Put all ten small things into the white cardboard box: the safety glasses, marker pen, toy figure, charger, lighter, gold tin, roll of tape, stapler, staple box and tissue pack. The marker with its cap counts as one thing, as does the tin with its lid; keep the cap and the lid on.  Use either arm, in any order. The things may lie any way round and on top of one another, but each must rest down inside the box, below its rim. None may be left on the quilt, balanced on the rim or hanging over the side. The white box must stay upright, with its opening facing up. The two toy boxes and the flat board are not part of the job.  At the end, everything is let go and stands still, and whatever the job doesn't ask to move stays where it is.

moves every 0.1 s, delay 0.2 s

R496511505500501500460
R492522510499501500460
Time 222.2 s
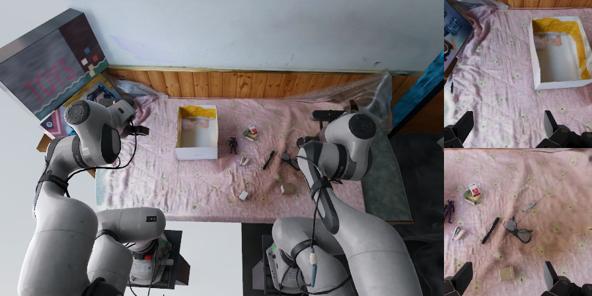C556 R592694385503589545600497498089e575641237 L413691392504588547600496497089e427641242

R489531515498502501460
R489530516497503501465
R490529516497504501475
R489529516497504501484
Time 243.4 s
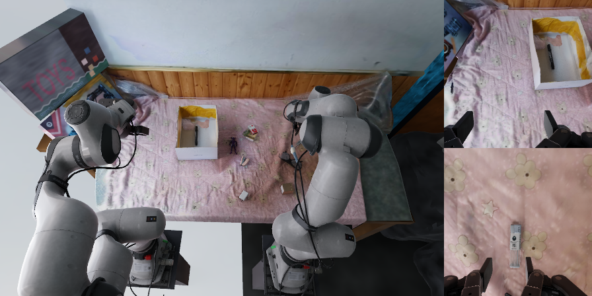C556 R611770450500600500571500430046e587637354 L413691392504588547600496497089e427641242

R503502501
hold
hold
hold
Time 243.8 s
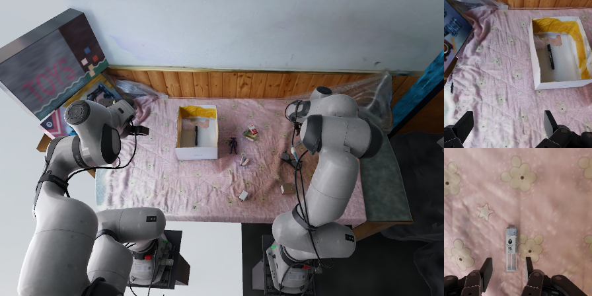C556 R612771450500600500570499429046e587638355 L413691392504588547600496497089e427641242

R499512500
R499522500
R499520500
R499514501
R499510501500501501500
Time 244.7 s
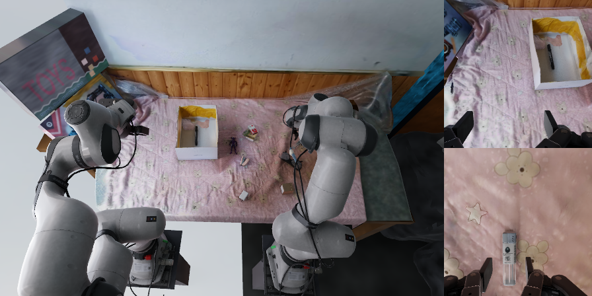C556 R612783449500600500570500428046e588643359 L413691392504588547600496497089e427641242

R499507501
R499508501
R499508501
R499506501
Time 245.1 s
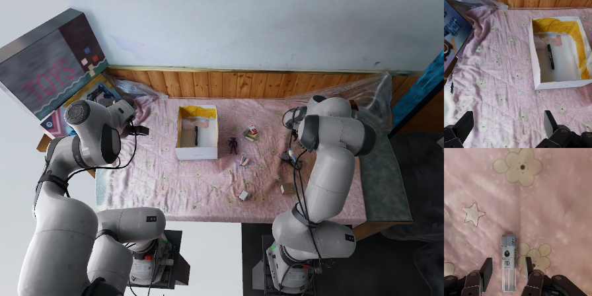C556 R612785449500600499570500428046e588644361 L413691392504588547600496497089e427641242

R500503501
hold
hold
hold
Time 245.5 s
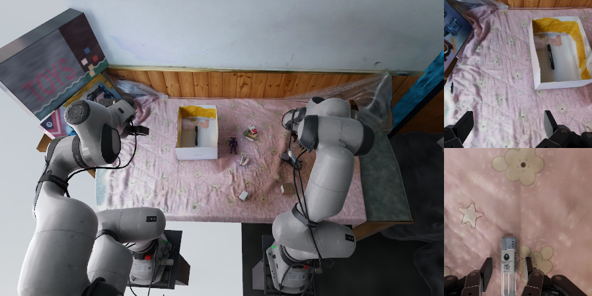C556 R612787449500600500570500428046e588645361 L413691392504588547600496497089e427641242

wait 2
R499500500500500500460
R499500500500500500460
R500500500500500500460
R500500500500500500467
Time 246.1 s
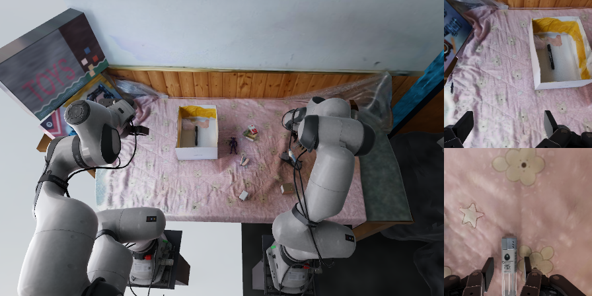C556 R612787449500600500570500428037e588645361 L413691392504588547600496497089e427641242

R500500500500500500477
R500500500500500500481
R500500500500500500481
R500500500500500500481
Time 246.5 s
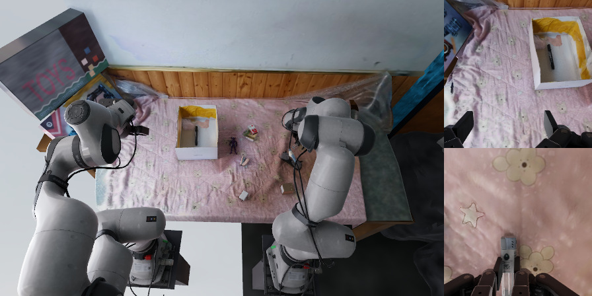C556 R612787449500600500570500428019e588645361 L413691392504588547600496497089e427641242

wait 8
R500493500
R500487500
R500472499
R500463497
R500475497
R500494497
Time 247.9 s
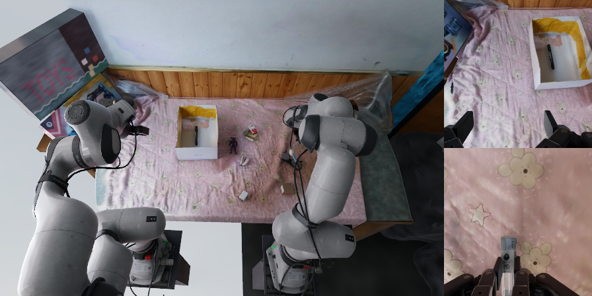C556 R612779450499600500570501428019e588643359 L413691392504588547600496497089e427641242

R501507498
R502503500
R501497500
R501498499
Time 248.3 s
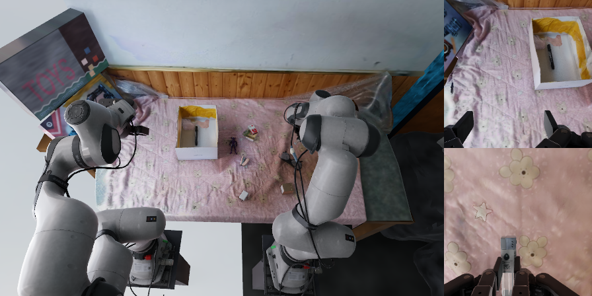C556 R612776450499600500570501428019e588640357 L413691392504588547600496497089e427641242

hold
hold
hold
hold
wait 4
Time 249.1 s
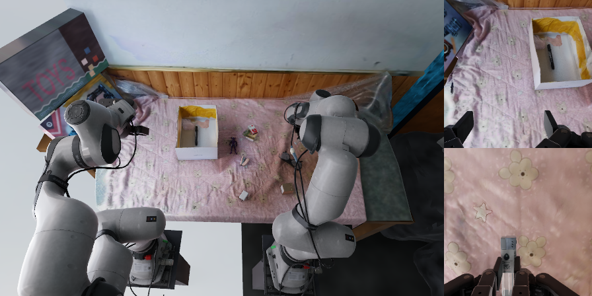C556 R612775449500600500570500428019e587639356 L413691392504588547600496497089e427641242

R487496499500501500490
R475492498
R466489498500503500490
R467490497500504500490
R470491497500504500490
R469491497500504500490
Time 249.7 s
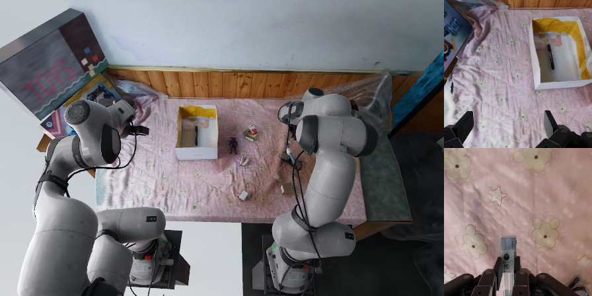C556 R600772449500600500567500426019e582636354 L413691392504588547600496497089e427641242

R468489498500504500490
R468490497500505499490
R468490497500505499490
R468491497500504500490
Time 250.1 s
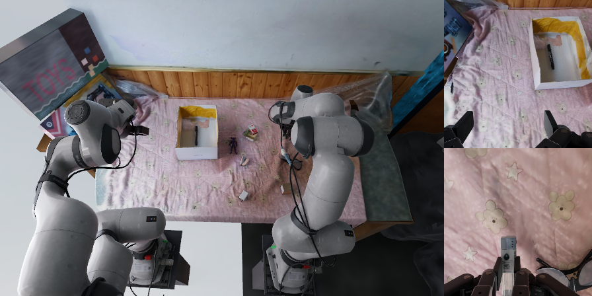C556 R586767449500600500562500421019e577633351 L413691392504588547600496497089e427641242

R469490498500504500490
R469490498500505500490
R467490497500504500490
R468490497500504500490
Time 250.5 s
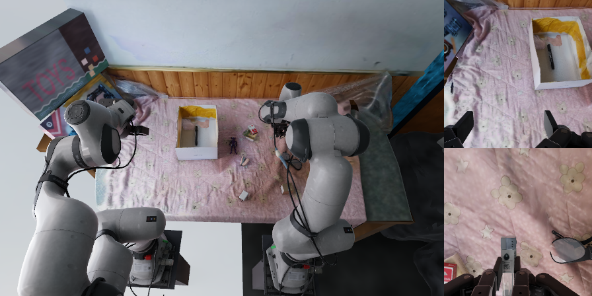C556 R572763448500600500556500417019e573631348 L413691392504588547600496497089e427641242

R469490497500505500490
R468490498500505500490
R467490498500504500490
R468490499499504500490
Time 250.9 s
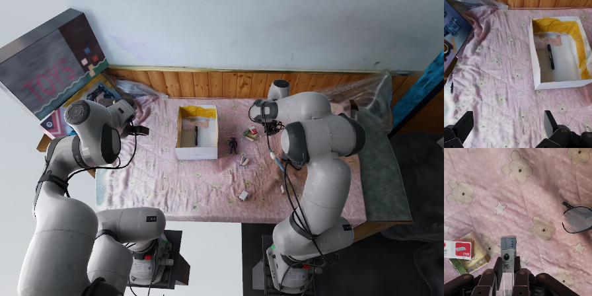C556 R558759447500600500550500414019e569630346 L413691392504588547600496497089e427641242

R468490499499504500490
R468490499500504500490
R467491498500504500490
R468492498500504500490
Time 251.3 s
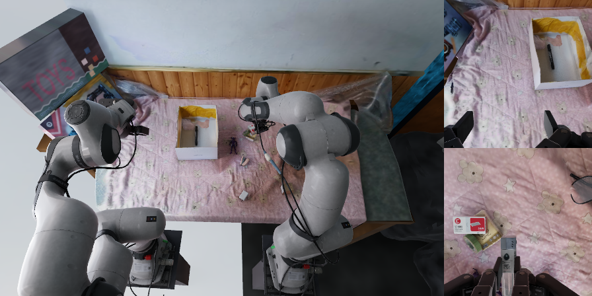C556 R544755447500600500545500411019e565629345 L413691392504588547600496497089e427641242

R467492499500505500490
R467493499500505500490
R466494499500504500490
R467494500500504500490
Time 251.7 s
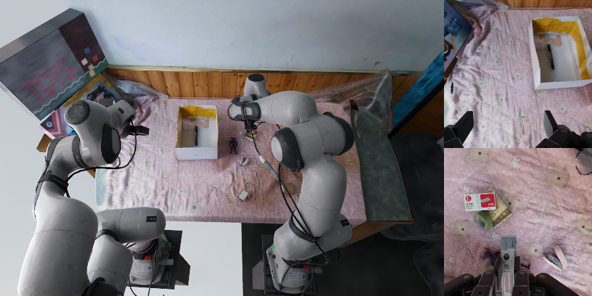C556 R530751446500600500539500408019e561629344 L413691392504588547600496497089e427641242

R467495500500504500490
R467496499499504500490
R466497499499505500490
R466497500500505500490
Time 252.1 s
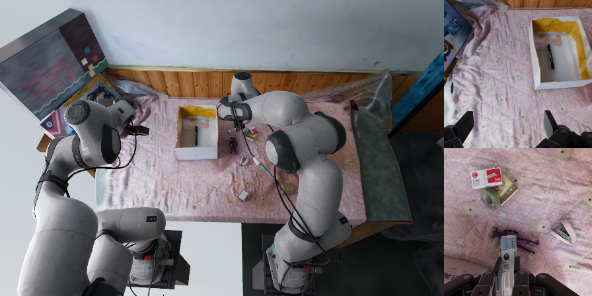C556 R516749445500600500533500406019e557631344 L413691392504588547600496497089e427641242

R465497500500505500490
R466498499500505500490
R466499499500505500490
R466500499500505500490
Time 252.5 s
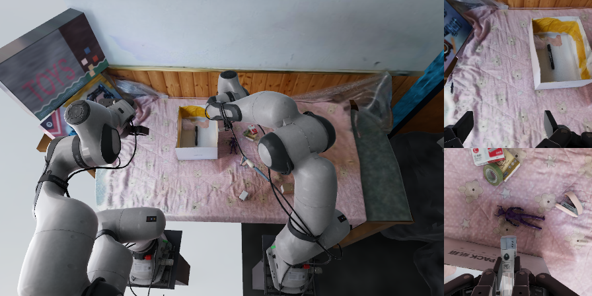C556 R503747445500600500526500404019e552633345 L413691392504588547600496497089e427641242

R465500499500506500490
R465500500500507500490
R468509500499507500490
R471517500499507500490
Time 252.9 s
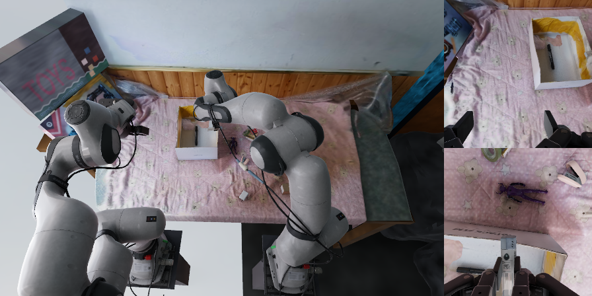C556 R487747444500600500516500401019e546638347 L413691392504588547600496497089e427641242

R481528501500506500490
R489532502500504500490
R497535502
R498536503
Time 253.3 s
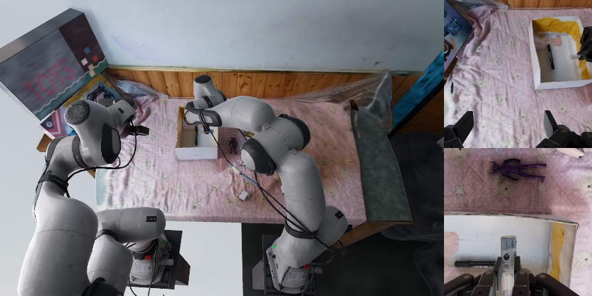C556 R479757443501600499508499400019e540644351 L413691392504588547600496497089e427641242

R498534502
R498532501
R498527501
R498522501
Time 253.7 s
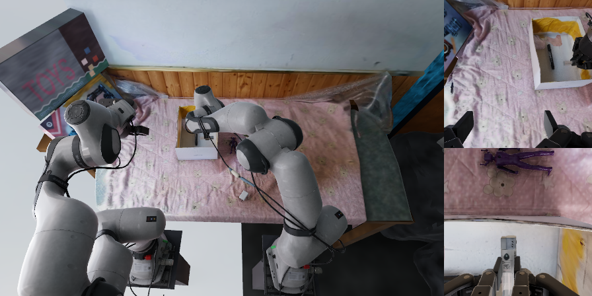C556 R479771444501600499507499400019e538650354 L413691392504588547600496497089e427641242

R498517501
R498513502
R499510502
R499509502
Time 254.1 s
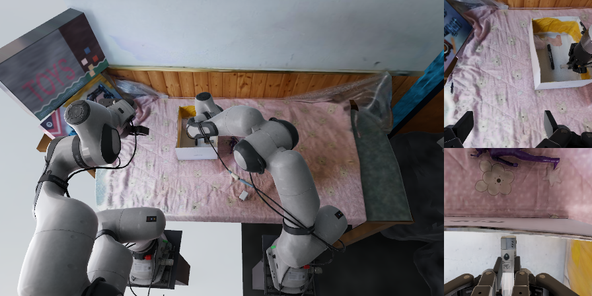C556 R479779443501600499507499400019e536654356 L413691392504588547600496497089e427641242

R498508501
R498508501
R498508501
R498508502
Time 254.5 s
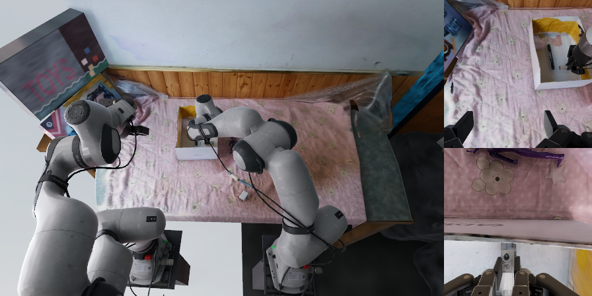C556 R479782443501600499508499400019e536655357 L413691392504588547600496497089e427641242

R498508502
R498505502
R499501501
hold
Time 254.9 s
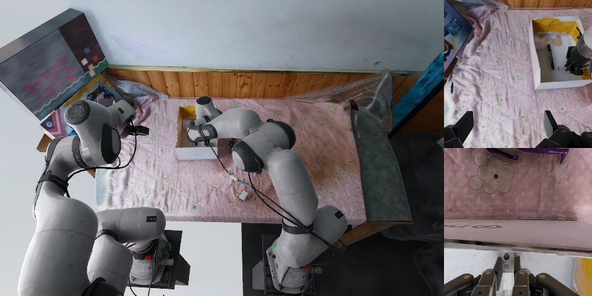C556 R479785444501600499508499400019e535657358 L413691392504588547600496497089e427641242

hold
R499501500500500501538
R499501500500500501538
R500500501500500501537
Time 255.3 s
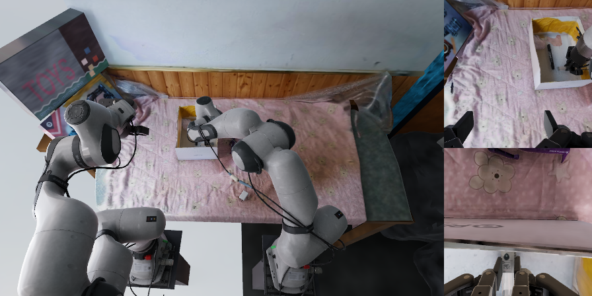C556 R478784444501600499507499400019e535657358 L413691392504588547600496497089e427641242

R500500500500500500529
R500500500500500500519
R499501500500500500510
hold
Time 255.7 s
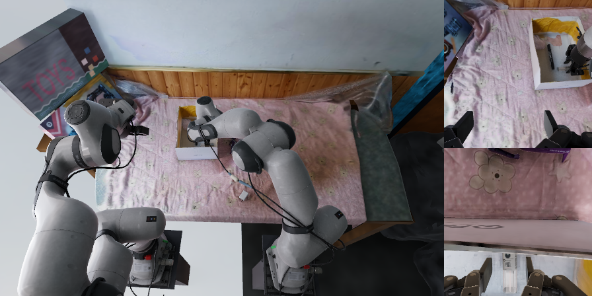C556 R478784444500600499508499400055e535657358 L413691392504588547600496497089e427641242

hold
hold
R500488500
R500474500
R501454498
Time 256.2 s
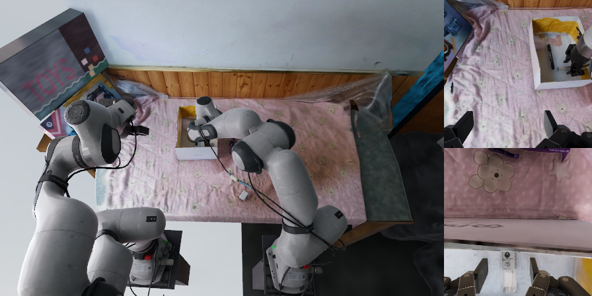C556 R478784444500600500507500400056e536655357 L413691392504588547600496497089e427641242

R503444496
R511447485500499500500
R518453475500497500500
R521471470500495500500
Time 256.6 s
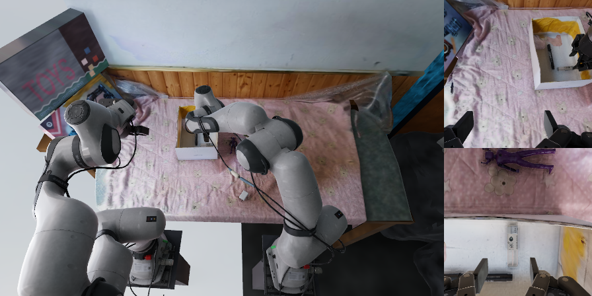C556 R479765443500600500508500400056e539647352 L413691392504588547600496497089e427641242

R519482473500493500500
R519494474500493500500
R519495473501493501500
R520495471501493501500
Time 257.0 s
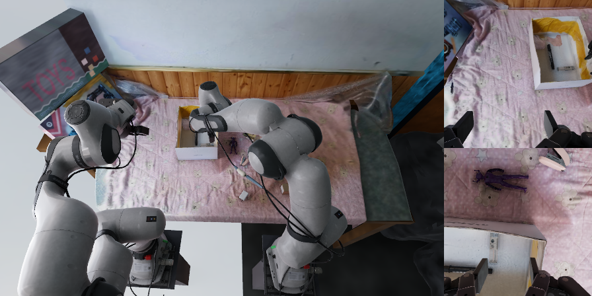C556 R486753432501600499516499401056e546633342 L413691392504588547600496497089e427641242

R521498471500493500500
R520501472500493500500
R519501472501493500500
R520501471501492501500
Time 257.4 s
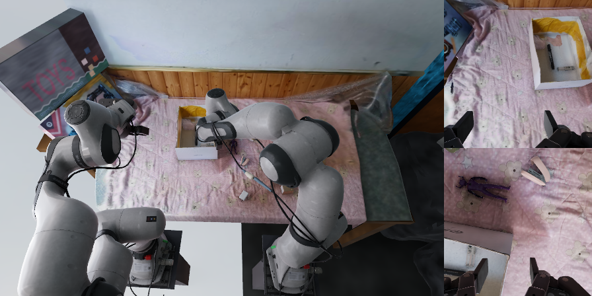C556 R495751418501600499527499404056e553625332 L413691392504588547600496497089e427641242

R521502471500492501500
R521505472500492501500
R519506472500491500500
R518506471501490500500
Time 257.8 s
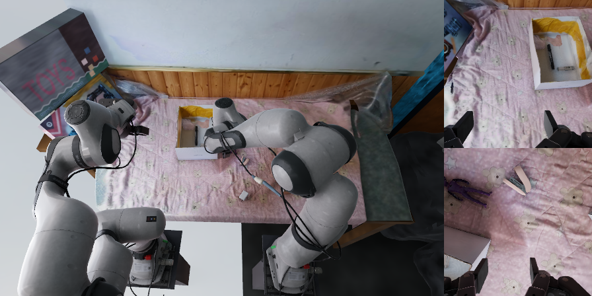C556 R503752408500600499537499407056e558620325 L413691392504588547600496497089e427641242

R519506473501489500500
R520508473501489501500
R519510473500489501500
R518511473500487501500
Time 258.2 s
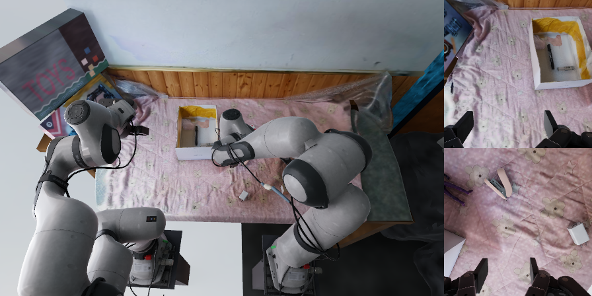C556 R511755394501600499552499415056e563617317 L413691392504588547600496497089e427641242

R518511474500486501500
R518513474501486501500
R519514474501485500500
R515512479501488500500
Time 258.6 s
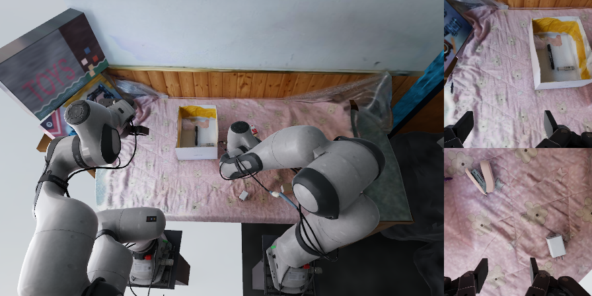C556 R519761383500600499568499427056e567615311 L413691392504588547600496497089e427641242

R513511482500490500500
R511510483500491501500
R511510484500493501500
R509507487501494501500
